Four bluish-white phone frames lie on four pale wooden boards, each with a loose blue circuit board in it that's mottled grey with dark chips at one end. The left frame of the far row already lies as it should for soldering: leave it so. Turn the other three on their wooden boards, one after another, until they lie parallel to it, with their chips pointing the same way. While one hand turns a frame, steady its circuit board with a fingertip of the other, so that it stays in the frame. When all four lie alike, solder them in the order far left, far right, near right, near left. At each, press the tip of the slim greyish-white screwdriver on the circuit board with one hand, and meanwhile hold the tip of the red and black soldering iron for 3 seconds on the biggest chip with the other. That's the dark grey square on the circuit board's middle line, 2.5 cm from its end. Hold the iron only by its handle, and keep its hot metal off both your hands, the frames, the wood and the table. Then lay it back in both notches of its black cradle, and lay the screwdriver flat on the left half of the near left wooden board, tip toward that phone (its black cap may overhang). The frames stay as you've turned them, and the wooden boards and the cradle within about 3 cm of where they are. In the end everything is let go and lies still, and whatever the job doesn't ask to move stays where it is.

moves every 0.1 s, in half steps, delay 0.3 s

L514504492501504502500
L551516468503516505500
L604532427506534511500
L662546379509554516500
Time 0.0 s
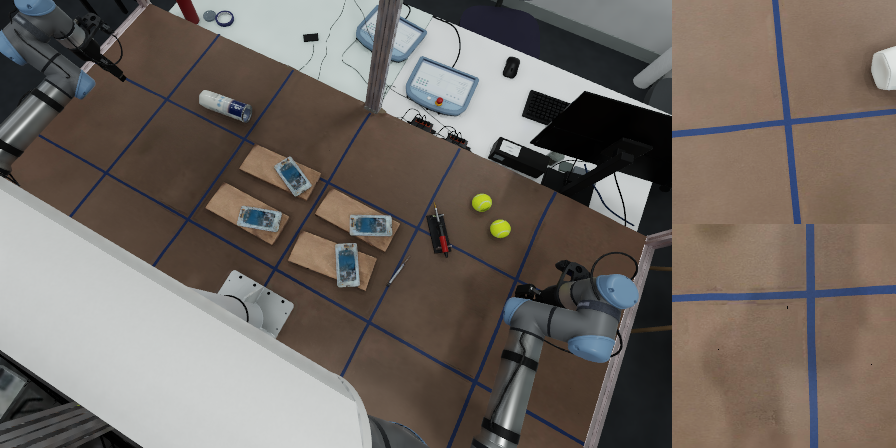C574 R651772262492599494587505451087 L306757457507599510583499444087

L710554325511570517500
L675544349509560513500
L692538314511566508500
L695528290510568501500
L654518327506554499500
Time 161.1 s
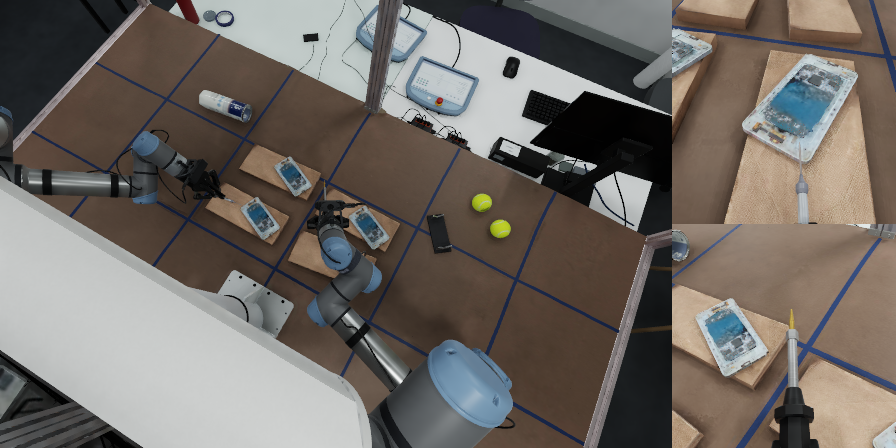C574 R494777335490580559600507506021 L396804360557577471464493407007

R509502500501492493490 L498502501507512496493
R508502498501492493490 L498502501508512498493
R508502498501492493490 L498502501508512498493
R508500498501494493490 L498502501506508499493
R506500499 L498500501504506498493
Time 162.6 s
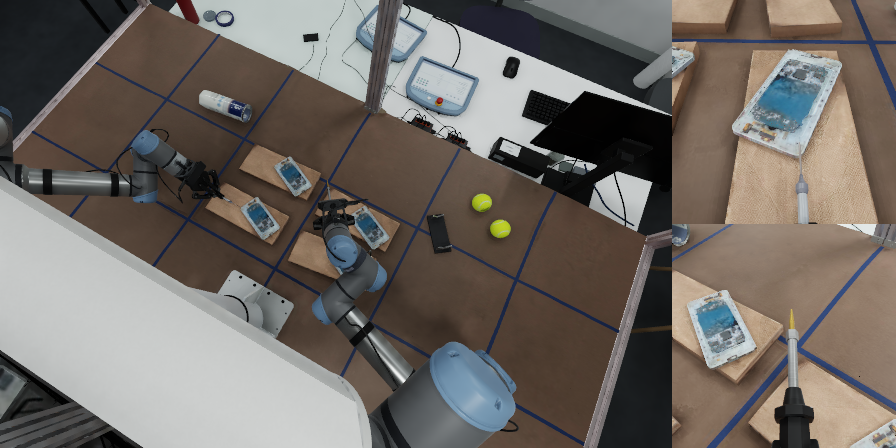C574 R501780336492581558599500514021 L395804360557577470454500411007

R788586518
R739568508
R781566487
R710546483
R744542462
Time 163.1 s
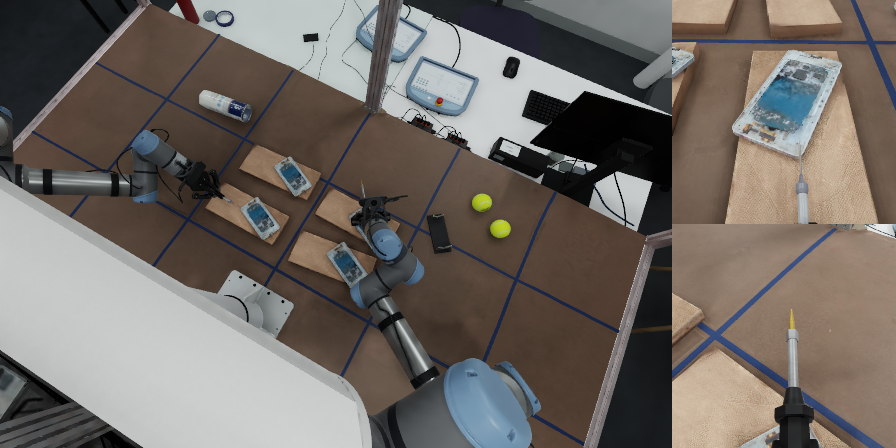C574 R534793343492581558599499514021 L395804360557577470454500411007

R765536439
R716528445
R719522430
R694516425501500502490
R659512433
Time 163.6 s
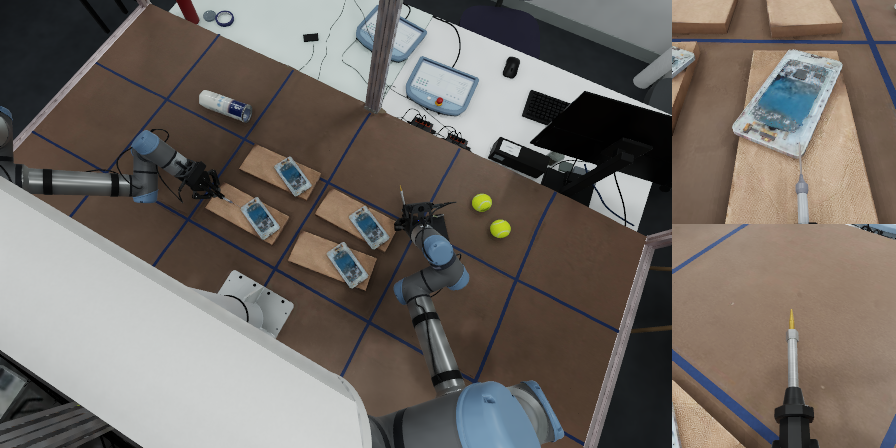C574 R567800341492581558599499514021 L395804360557577470454500411007

R614508449
R570506466
R537504480
R519504489
R509504495
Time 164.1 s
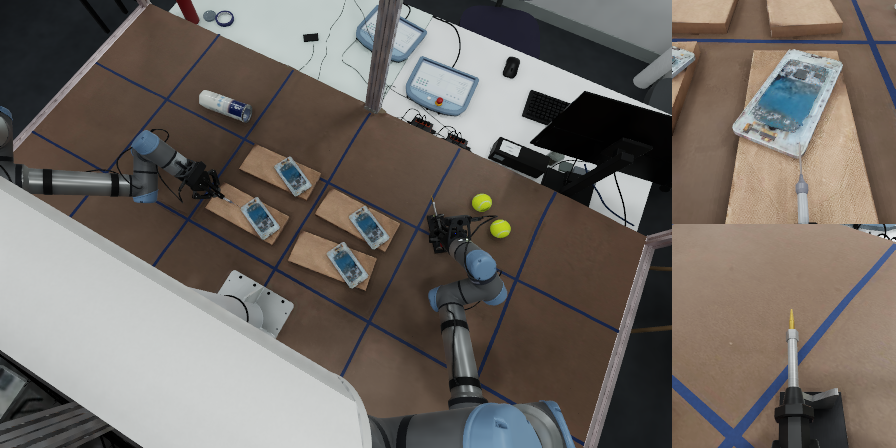C574 R598802331492581558599500514021 L395804360557577470454500411007

hold
R496502502
R493500504
R493498504
R493498504
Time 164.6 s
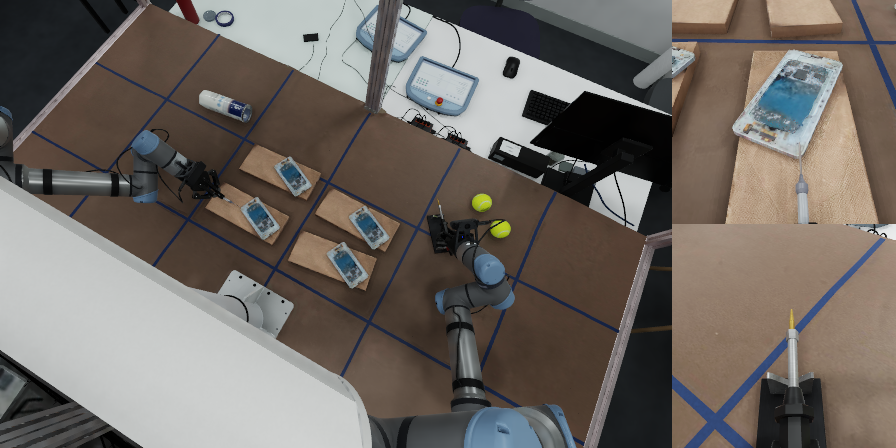C574 R602803328492581558599500514021 L395804360557577470454500411007

R491498505
R492498502
R494500501
hold
hold
hold
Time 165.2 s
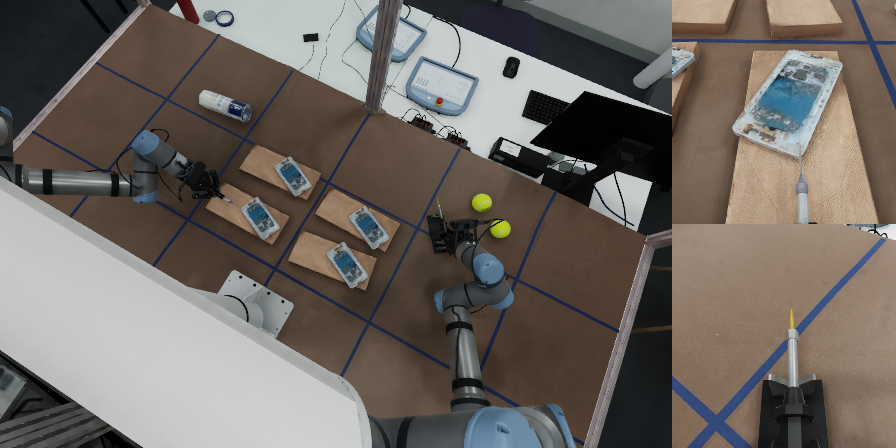C574 R602803329492581558599500514021 L395804360557577470454500411007

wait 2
R504506498 L502506499
R504514498 L502510499
R505520497 L502514499
R504522500503500501490 L502516499
R503522501 L502514499
R503520501 L502514499
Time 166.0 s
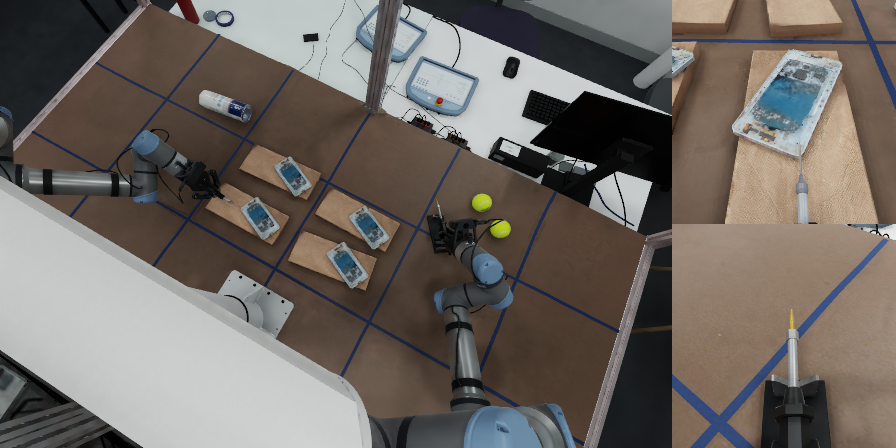C574 R601803329492581558599500514021 L395805360557577470454500411007

R502520499 L502512499
R502518499 L502512499
R502516499 L502510499
R502514499 L502510499
R502512499 L502508499
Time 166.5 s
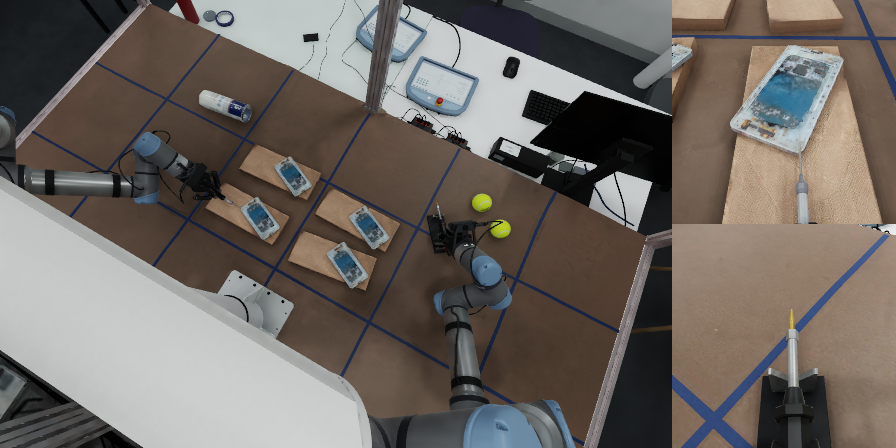C574 R602806329491580559599500514021 L395807360557577470454500411007

R502512499 L502508499
R501512502 L502506499
R501510502 L503506501
R501510502 L503506501
R500510500 L501506502
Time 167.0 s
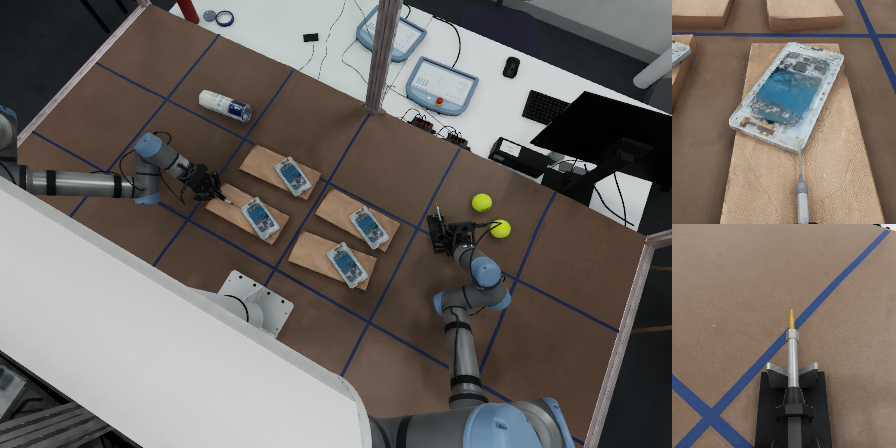C574 R602808329491580559599500514021 L395808360557577470454500411007

R500510500 L500506500
R500510500 L500506500
R500510500 L500506500
R500510500 L500506500
R500510500 L500506500
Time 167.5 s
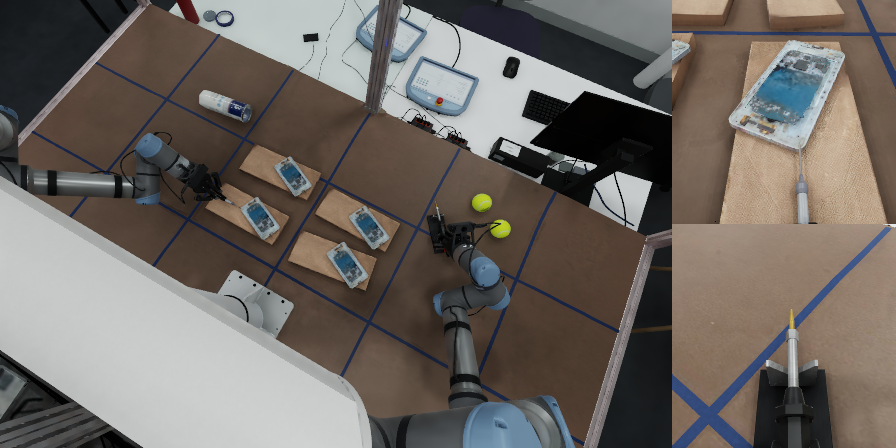C574 R602809329491580559599500514021 L395809360557577470454500411007

R500510500 L500508500
R502508499 L500506500
R503506501 L500506500
R503504501
R503504501
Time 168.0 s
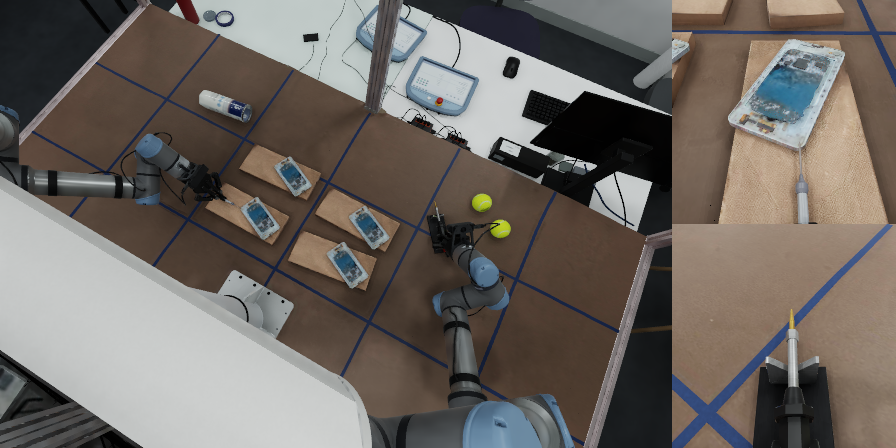C574 R602811329491580559599500514021 L395809360557577470453500411007

hold
hold
hold
hold
hold
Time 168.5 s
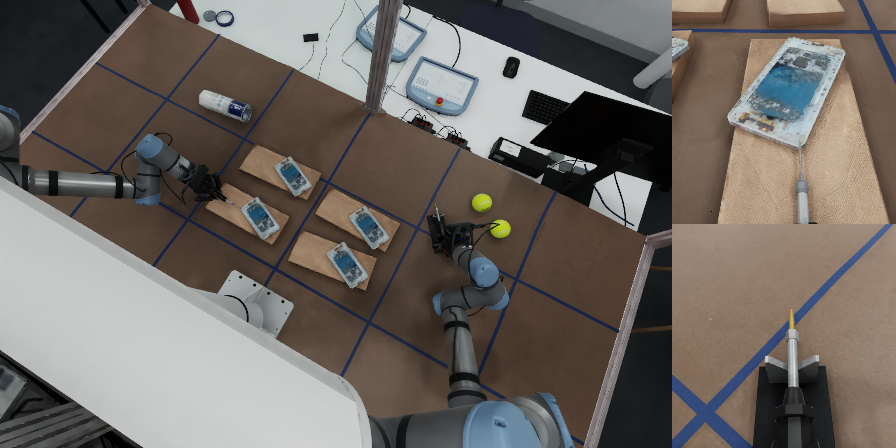C574 R602811329491580559599500514021 L395810360557577470454500411007

hold
R499500498500500500525 L500500500500498500521
R499500498500500500525 L500500500500498500521
R499500498500500500525 L500500500500498500521
R499500498500500500525 L500500500501500502521
R498498501500500500521 L500500500500500500517
R498498501500500500506
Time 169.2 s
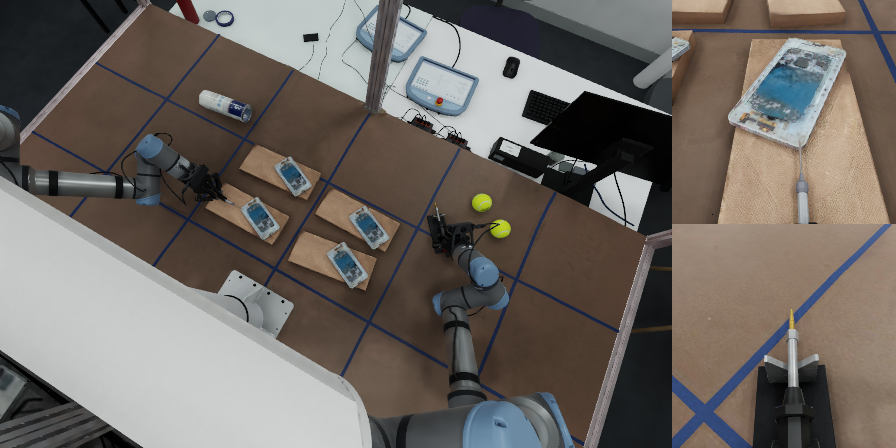C574 R602811329491580559599500514023 L396810360557577471454500411009

hold
hold
hold
hold
hold
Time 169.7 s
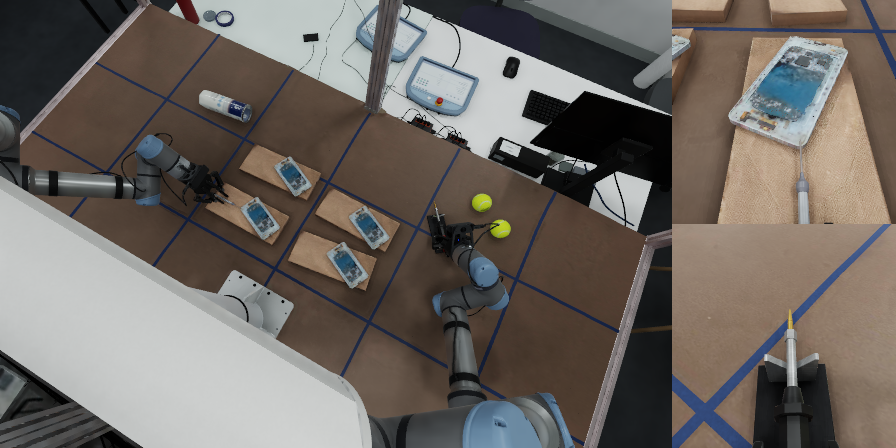C574 R602811329492580559599500514045 L396810360557577471454500411028

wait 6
R501488497 L496488502
R501478493 L493476504
R501466490 L491464505
R503456489 L490458503
R504452486 L489454504
R504450486 L489452504
R504450486 L487452505
R504450486 L488450507
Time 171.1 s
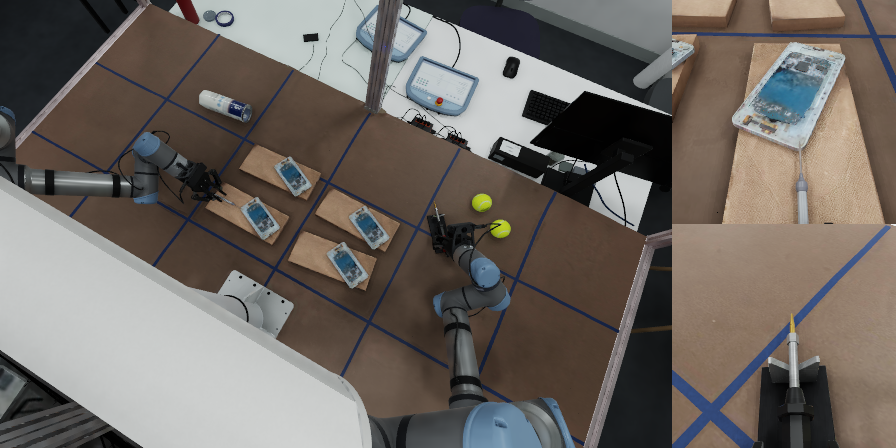C574 R602809328491580559599500514045 L395807360557577471454500411028

R504450486 L488450507
R504448486 L488450507
R504448486 L489450506
R506448485 L489452504
R506448485 L489452504
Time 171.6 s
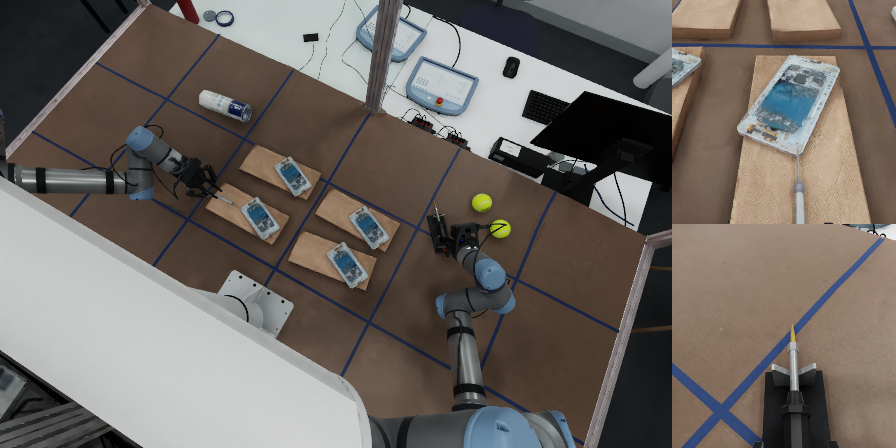C574 R602801325491580559599500514045 L392799362557577471454500411028

R504450486 L487452505
R503460489 L490462503
R502472492 L495474503
R503482496 L498484501
R502490499 L500492500
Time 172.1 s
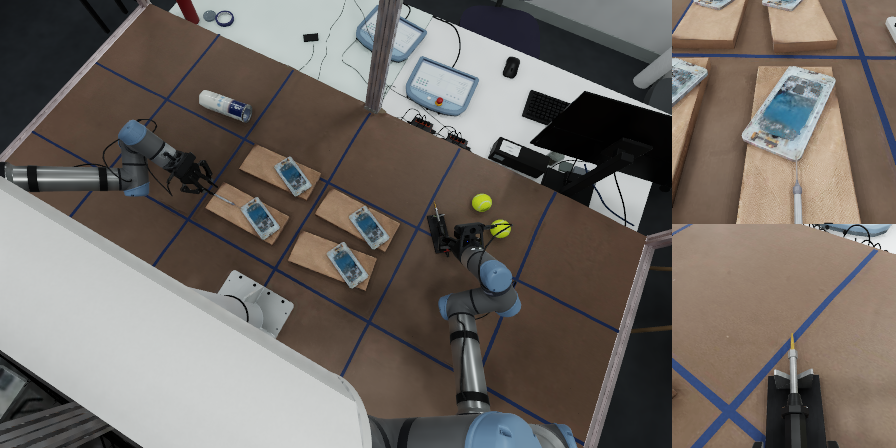C574 R602794323491580559599500514045 L390792362557577471454500411028

R502494499 L500496500
R502496499
hold
hold
hold
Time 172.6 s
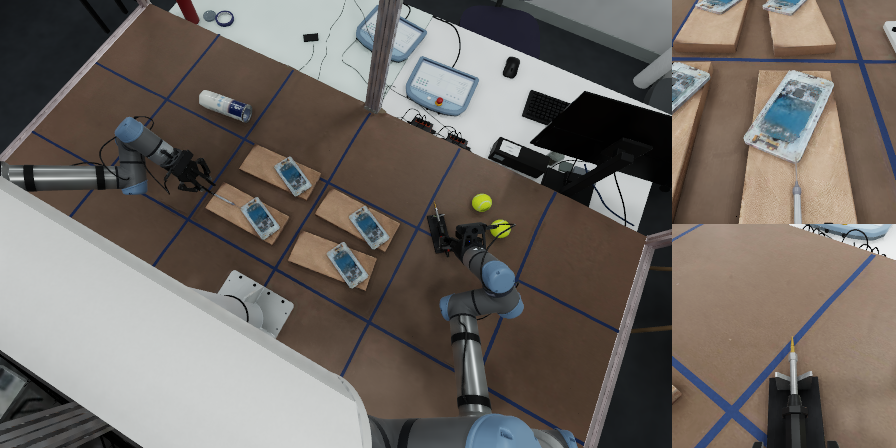C574 R603791323492580559599500514045 L390790363557577471454500411028

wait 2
L504512498
L507522496
L511534494
L512542493
L514546492
L514546492
L512536493
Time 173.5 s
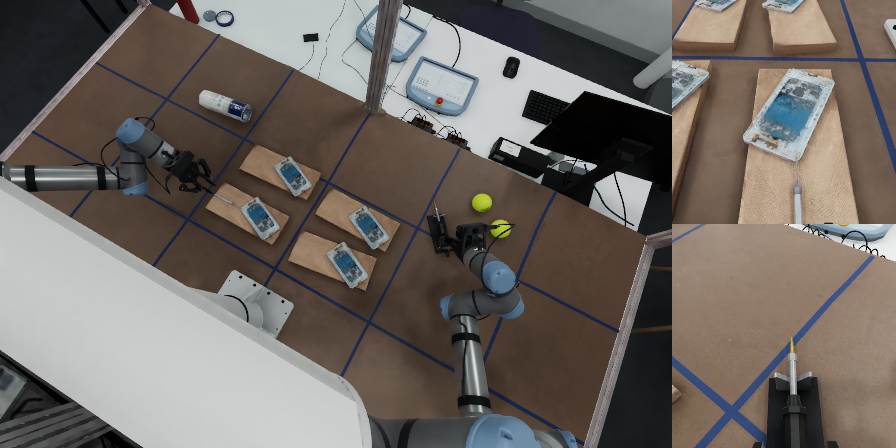C574 R603791322492580559599500514045 L390792363557577471454500411028

L510534492
L510532492
L510532492
L511532494
L511530494
